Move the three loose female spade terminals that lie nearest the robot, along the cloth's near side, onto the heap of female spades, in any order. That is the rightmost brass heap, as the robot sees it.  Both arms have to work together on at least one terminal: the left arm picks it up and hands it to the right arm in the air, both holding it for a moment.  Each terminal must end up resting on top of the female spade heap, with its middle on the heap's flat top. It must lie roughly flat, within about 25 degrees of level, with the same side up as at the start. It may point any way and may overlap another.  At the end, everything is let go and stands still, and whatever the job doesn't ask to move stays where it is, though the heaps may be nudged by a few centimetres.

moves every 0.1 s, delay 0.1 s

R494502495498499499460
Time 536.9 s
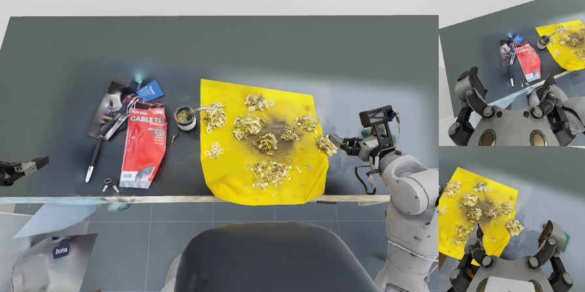C572 R595673318476557579596504527121e618686207 L402634294532556576593498462121e387651188

R489505490496497499460
R479510482493495497460e521483493
R473514476490494496460e528477492
R466520468487491493460
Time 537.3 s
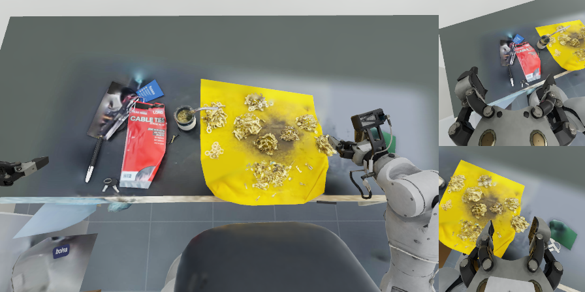C572 R589675313473562573595505531071e621683206 L402634294532556576593498462121e387651188

R461522463486489492466
R456521461486488492482e523473511
R455521460486488491493e524467519
R459524460486488488500
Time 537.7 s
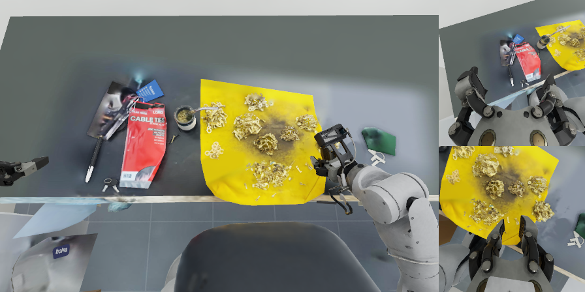C572 R574683300470576557591506541031e628675208 L402634294532556576593498462121e387651188

R457524460487488489500
R461524465489489489500e509463543
R467525469490489489500e502465545
R476525477492491490500
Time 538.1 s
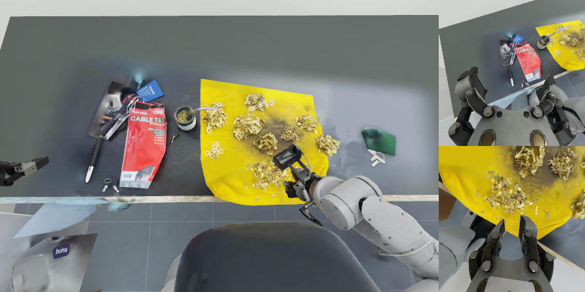C572 R554696283475591532583503555030e634662223 L402634294532556576593498462121e387651188

R481523484494492492500
R487520490495494495500
R493517494496496496500
R497512498498498497500e498491511
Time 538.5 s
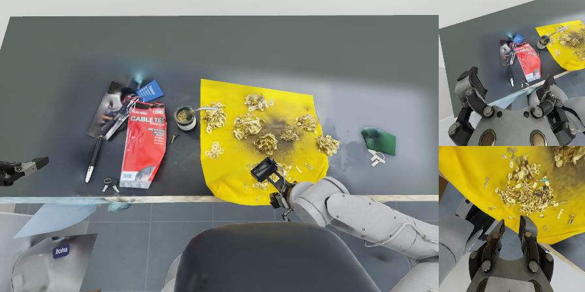C572 R548705276481596522578501563030e631657234 L402634294532556576593498462121e387651188

R498507499499498498500e500488509
R501502501
R502500501
hold
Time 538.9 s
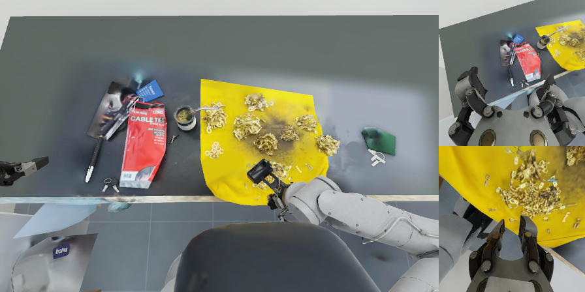C572 R547707276483596520576500565030e631655237 L402634294532556576593498462121e387651188

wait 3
R501503500
R502505499
R502505499
R502506498e504488502
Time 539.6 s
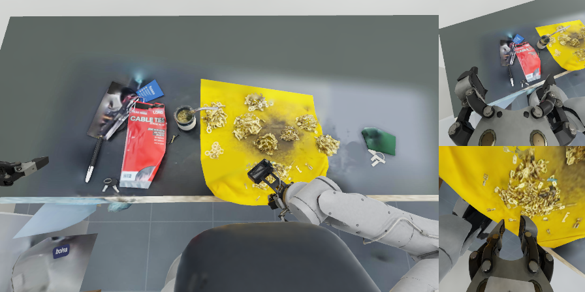C572 R547708276483596520576500565030e631654236 L402634294532556576593498462121e387651188

R502506498e505485502
R505504500
R502503500
R501503500
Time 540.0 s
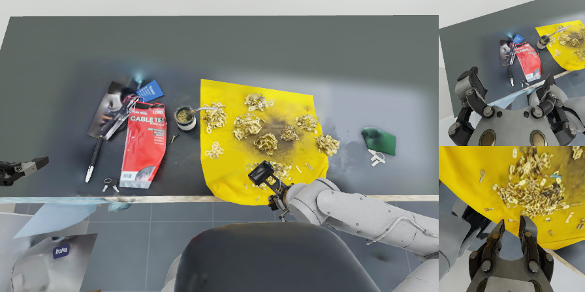C572 R548710275483597520576500565030e632651237 L402634294532556576593498462121e387651188

R500503500e501491503
R500504500e502489504
R500500500500500500500
R500500500
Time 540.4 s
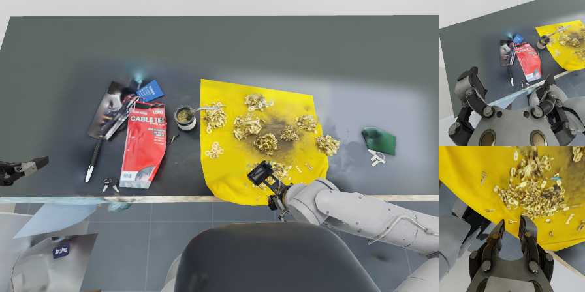C572 R547710276482596521576500565030e633648237 L402634294532556576593498462121e387651188

hold
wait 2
R500502500
R501503500499501499500
R501502500499501499470
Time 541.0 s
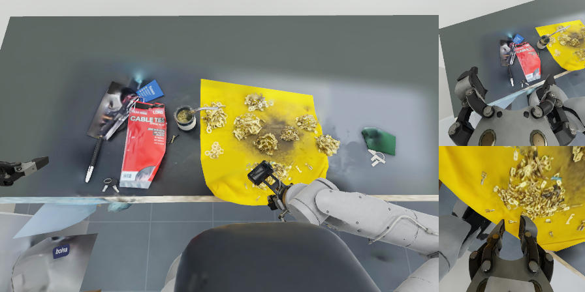C572 R547710276482596520576501565030e633648238 L402634294532556576593498462121e387651188

R501502499499500499470
R501502499500500499482
R501502499500500499484
R501502499499500500484
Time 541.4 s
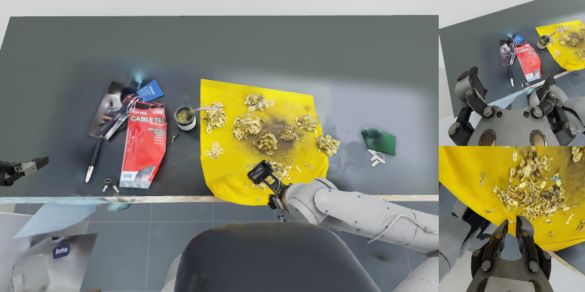C572 R547711276483596520576500565016e632648238 L402634294532556576593498462121e387651188

R501502499499500500484
R501497499
R500493499
R500488500e501486505
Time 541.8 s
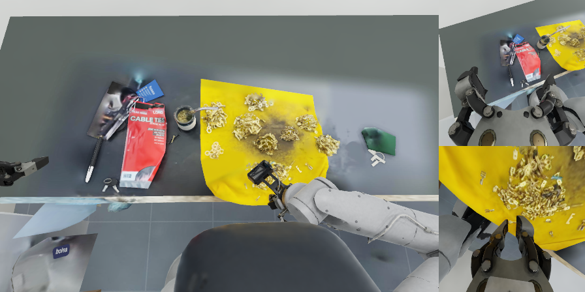C572 R547710275483597519576501565016e632648238 L402634294532556576593498462121e387651188

R499484501e501482505
R501486502
R500489502
R500494501
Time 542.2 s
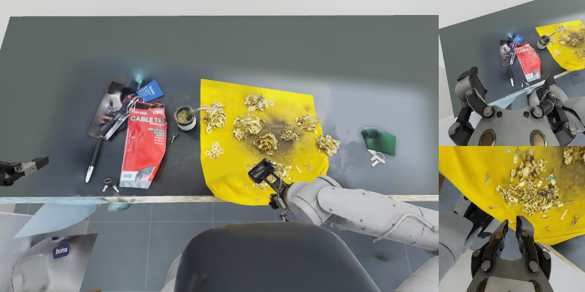C572 R547706275483597519576501565016e633643240 L402634294532556576593498462121e387651188

R499497501
hold
hold
R503494504
R506489507500499500490
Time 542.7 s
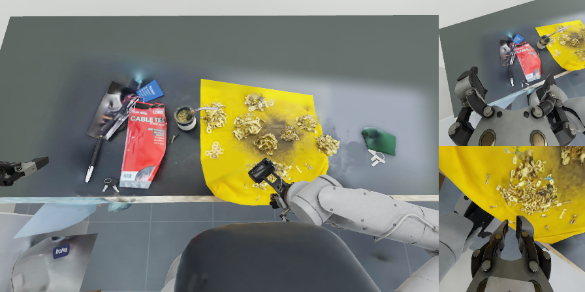C572 R548704275483597519576501565016e633643240 L402634294532556576593498462121e387651188

R514489518501498500490
R521492526501497500490
R531496535501497500490e511486486
R535498540501497500490e510487487
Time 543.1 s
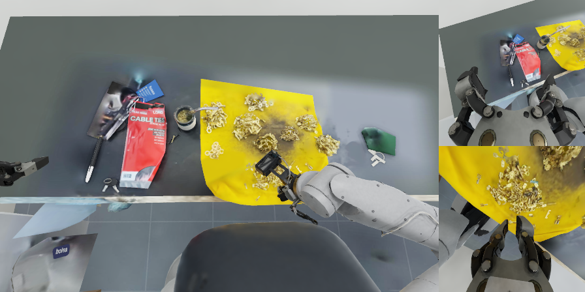C572 R554701282482597518572501569016e635640237 L402634294532556576593498462121e387651188

R540499544501498499490
R540499544500497500490
R541499544500497500490
R540498545501497500490
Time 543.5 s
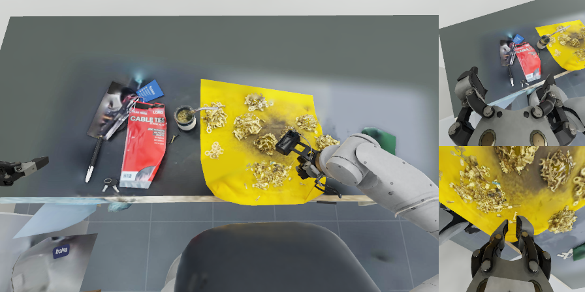C572 R569701298481597516567501574016e638637234 L402634294532556576593498462121e387651188

R536499542501497500490
R532499539500497501490
R527500532500498501490
R522501528501498500490
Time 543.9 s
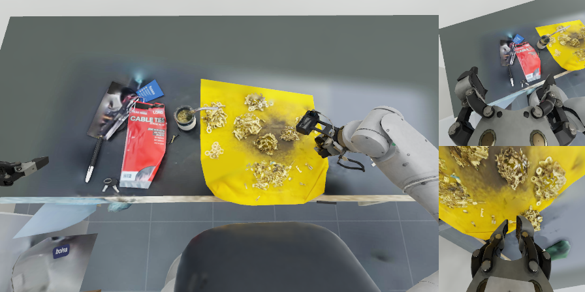C572 R585702313480597515563501578016e636637236 L402634294532556576593498462121e387651188

R515504519
R509506513
R504507506500499500490
R502507502e499495503
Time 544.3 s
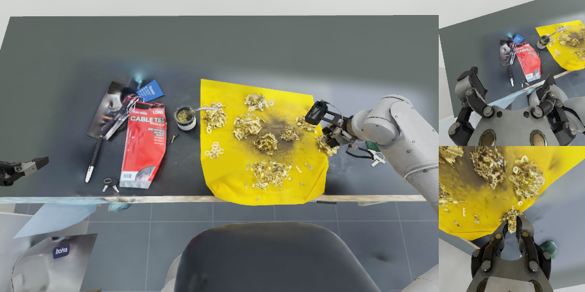C572 R591703320480597516562500579016e635637238 L402634294532556576593498462121e387651188

R500505500e500494502
hold
hold
hold
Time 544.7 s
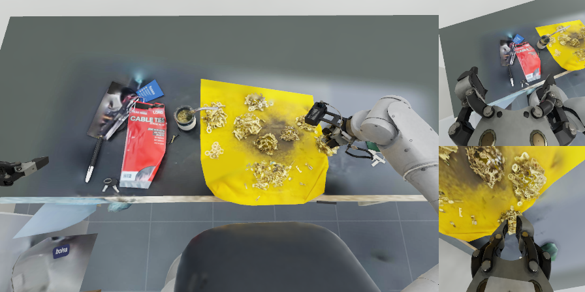C572 R591705320480597516561500579016e635636239 L402634294532556576593498462121e387651188

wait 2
R500502500
R501504500
R501506500
R501506499
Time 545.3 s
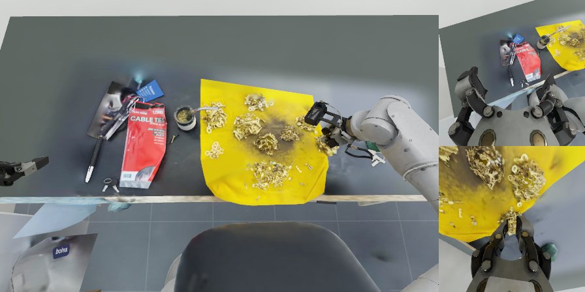C572 R591705321479597516561500579016e635636239 L402634294532556576593498462121e387651188

R501505499
R501504499
R501504499
R500504499
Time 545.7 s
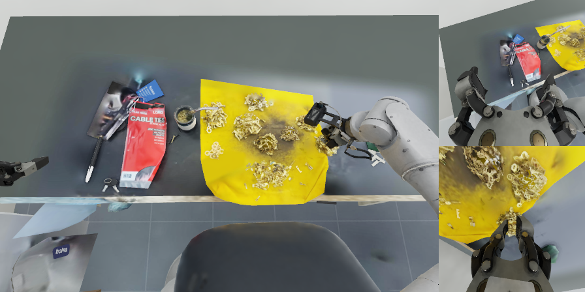C572 R591706321479597516561500579016e635636239 L402634294532556576593498462121e387651188

R500504499
R500500500
hold
hold
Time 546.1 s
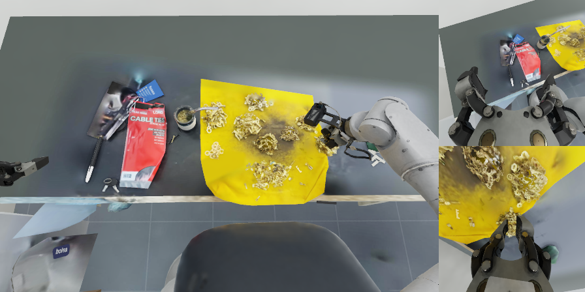C572 R591707321479597516561500579016e635636239 L402634294532556576593498462121e387651188

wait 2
R500500500500500500514
R500499500500500500508
R500499500500500500505
hold
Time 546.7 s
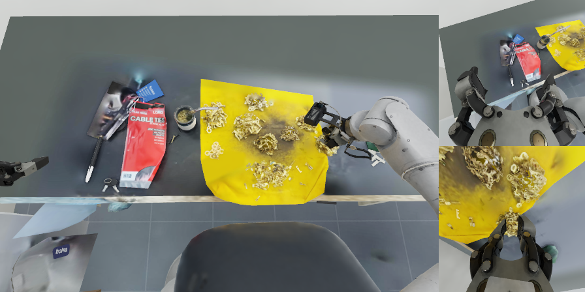C572 R591706321479597516561500579024e635636239 L402634294532556576593498462121e387651188

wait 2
R497494497500500500506
R495488495500500500506
R485486487
R478487481
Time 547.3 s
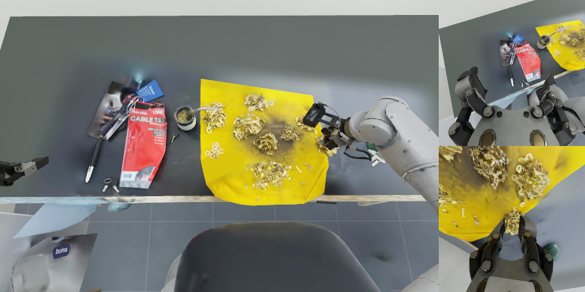C572 R589704319480597515561501579029e635636238 L402634294532556576593498462121e387651188

R468493471501501500500
R464496466
R459500461
R458502460500500500500
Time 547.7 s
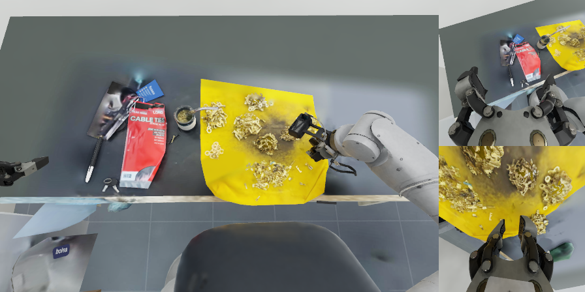C572 R575701308480597517563500578029e636635236 L402634294532556576593498462121e387651188

R457503459
R457503458
R456503458499499500500
R456503458499500501500
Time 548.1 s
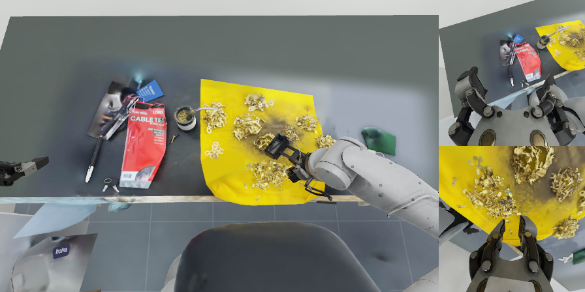C572 R558702292480597517565500576029e635636238 L402634294532556576593498462121e387651188

R459504461
R462505464
R468507470e482499522
R473510475500499500500e482498520
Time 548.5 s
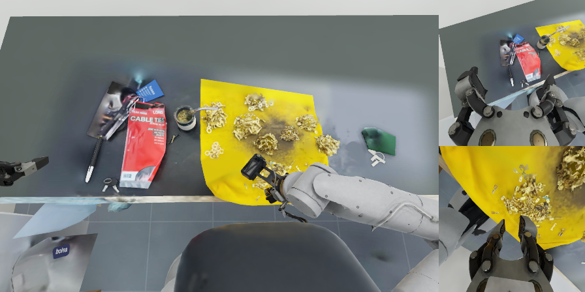C572 R542703279480596517565501576029e630638245 L402634294532556576593498462121e387651188

R483510485
R489511490
R495509495
R498507496
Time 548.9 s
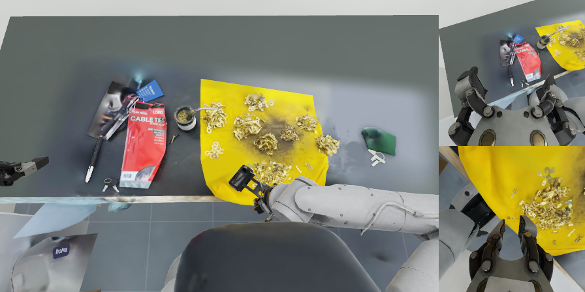C572 R535707273480596517565500576029e625639250 L402634294532556576593498462121e387651188

R499504499
R500502499
hold
Re499496502
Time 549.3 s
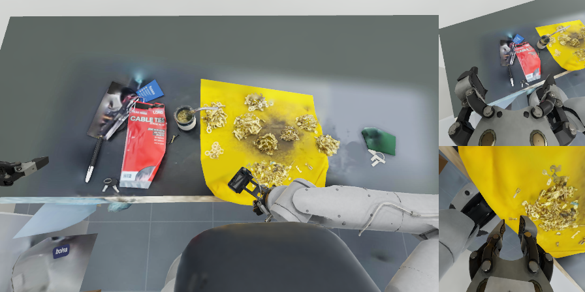C572 R535709272480596517565500576029e625639251 L402634294532556576593498462121e387651188

R500503501500502500500
R501504502
R500503501
R500503501
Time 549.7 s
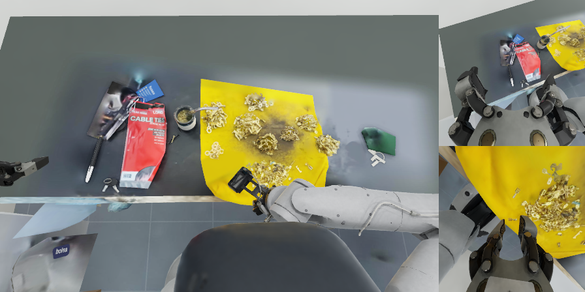C572 R535709273480597517566501575029e625639251 L402634294532556576593498462121e387651188

R500504501
R500504501
R500504500
R500504500
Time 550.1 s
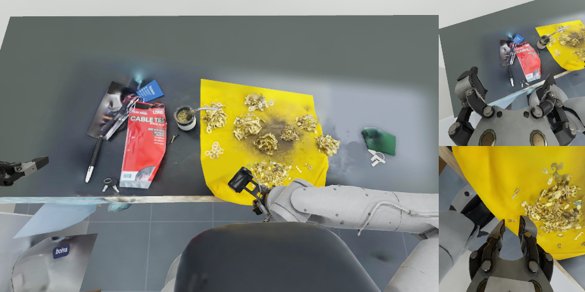C572 R535710273480596517566500575029e625639251 L402634294532556576593498462121e387651188

R500500500
R500500500
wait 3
R500501500
R500502500
R500502500500501500470
R500502500500501500470
